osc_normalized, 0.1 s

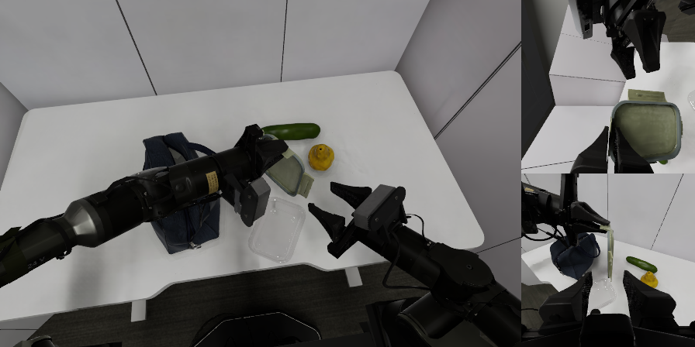R 204 -166 220, 75 57 -33, 60 -80 -1, 49. L 283 -97 267, 40 -88 -27, -16 23 -96, 6. Camera 18 -28 688, 47 -6 -88, -13 -99 0

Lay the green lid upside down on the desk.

[0.019, 0.024, -0.006, 0.004, 0.007, -0.008, 0.01, 0.000, 0.000, 0.000, 0.000, 0.000, 0.000, 1.00]
